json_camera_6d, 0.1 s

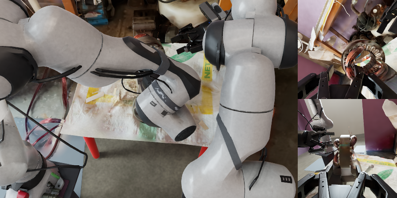R 103 -205 1063, -92 40 4, -29 -72 63, 64. L -32 -139 965, -37 -67 65, 64 32 70, 58. Camera 993, 0 -55 -83
{"right": {"position": [0.103, -0.205, 1.063], "rotation": [-0.283, -0.565, -0.775, -0.287, -0.721, 0.630], "gripper": 0.064}, "left": {"position": [-0.032, -0.139, 0.965], "rotation": [0.676, -0.671, -0.306, 0.637, 0.322, 0.700], "gripper": 0.058}}

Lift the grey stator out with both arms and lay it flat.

{"right": {"position": [0.071, -0.190, 1.061], "rotation": [-0.281, -0.553, -0.784, -0.287, -0.731, 0.619], "gripper": 0.065}, "left": {"position": [-0.037, -0.162, 0.990], "rotation": [0.686, -0.656, -0.314, 0.638, 0.336, 0.692], "gripper": 0.058}}
